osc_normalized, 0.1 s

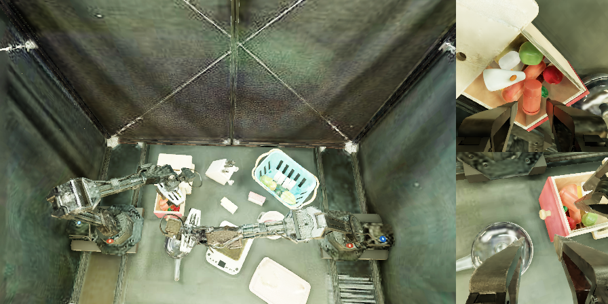R -6 199 161, 27 66 -70, 96 -22 16, 33. L 104 261 113, -20 17 -96, -72 -69 3, 34. Camera -210 6 1259, 43 1 -90, 3 -100 0

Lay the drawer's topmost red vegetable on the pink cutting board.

[0.000, 0.000, 0.000, 0.000, 0.000, 0.000, -0.09, -0.003, 0.003, -0.017, 0.000, 0.000, 0.000, -0.12]
